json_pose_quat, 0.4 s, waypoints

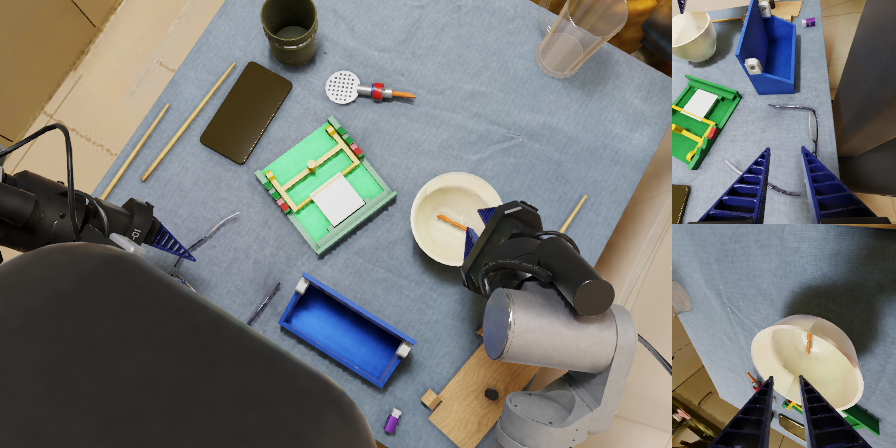R 383 -149 111, 43 23 -87, -89 -3 -45, 27. L 123 157 109, 14 -76 -63, -99 -8 -13, 33. Camera 167 -56 904, 14 9 -99, 52 -85 0
{"right": {"position": [0.383, -0.149, 0.111], "rotation": [0.239, -0.714, 0.653, -0.083], "gripper": 0.027}, "left": {"position": [0.123, 0.157, 0.109], "rotation": [0.244, 0.645, -0.634, 0.351], "gripper": 0.033}}

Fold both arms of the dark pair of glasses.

{"left": {"position": [0.102, 0.198, 0.044], "rotation": [0.312, 0.616, -0.664, 0.287], "gripper": 0.034}}
